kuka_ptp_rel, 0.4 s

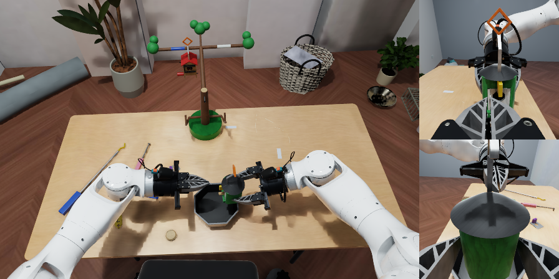R joints -46 -43 26 -72 44 -12 68, 406 -76 134, -8 94 -34, 100 9 -1, 56. L joints 67 -52 -53 -83 -35 -3 -59, 414 3 156, 9 -98 -17, -100 -9 0, 0. Camera 5 -15 974, 57 1 -82, 1 -100 -1

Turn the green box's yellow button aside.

R: GRIP(15.5)
L: PTP_REL {A1 -0.39, A2 -2.61, A3 1.36, A4 0.08, A5 1.62, A6 0.06, A7 2.22}
